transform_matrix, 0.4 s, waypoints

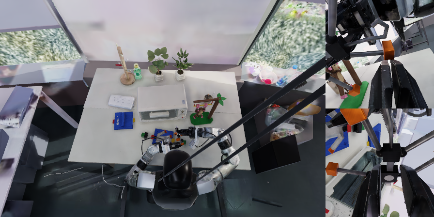R 268 -21 207, 10 92 -37, -10 38 92, 20. L 211 -38 163, 21 -96 18, -88 -26 -39, 0. Camera -84 47 1137, 47 3 -88, 5 -100 -1
right matrix: -0.990 -0.096 0.101 0.268 0.057 0.379 0.923 -0.021 -0.127 0.920 -0.370 0.207; gripper: 0.020
left matrix: -0.428 -0.880 0.207 0.211 0.079 -0.264 -0.961 -0.038 0.900 -0.395 0.182 0.163; gripper: 0.000

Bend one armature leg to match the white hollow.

right matrix: -0.991 -0.101 0.091 0.265 0.047 0.372 0.927 -0.021 -0.128 0.923 -0.364 0.208; gripper: 0.000
left matrix: -0.417 -0.884 0.211 0.209 0.067 -0.262 -0.963 -0.009 0.907 -0.387 0.169 0.153
